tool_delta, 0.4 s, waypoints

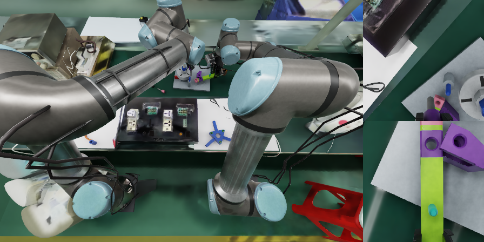R 214 699 607, 0 100 0, -33 0 94, 23. L 48 552 535, 30 95 0, -63 19 75, 21. Camera 753, 0 93 38, 100 0 0

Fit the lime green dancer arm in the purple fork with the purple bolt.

R500504500500500501477 L500500500501500499479
